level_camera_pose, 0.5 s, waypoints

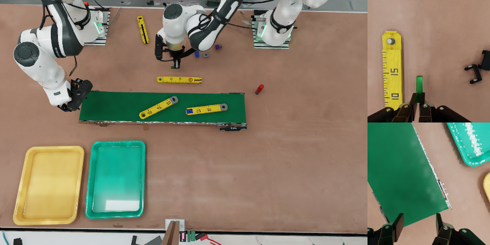R -435 874 380, 1 100 0, -44 1 -90, 53. L -21 977 635, 2 100 1, -1 -1 100, 10. Camera 1036, 1 95 32, 100 -1 0
R391718345501600500456501410053 L495744409502600501499499600010

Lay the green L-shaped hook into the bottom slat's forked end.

L520740398500600500502500600000
